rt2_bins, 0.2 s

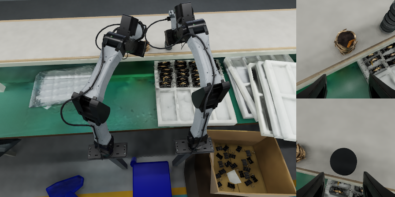R 458 -130 348, 66 15 -74, 22 -97 0, 52. L 412 34 339, 62 -30 -72, -43 -90 0, 57. Camera -190 24 918, 48 -3 -88, -6 -100 0

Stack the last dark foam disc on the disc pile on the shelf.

0 107 124 140 128 127 128 117 128 128 128 128 128 128 106
